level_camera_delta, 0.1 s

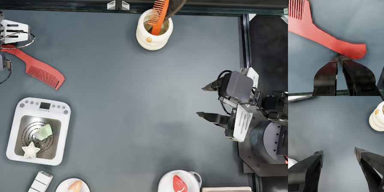R 197 622 89, -64 74 18, 30 3 95, 53. L -318 842 299, 0 100 -1, -100 0 -3, 0. Camera 854, 9 98 16, 100 -9 0

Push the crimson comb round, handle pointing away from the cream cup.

R500500500500500500501 L500500500
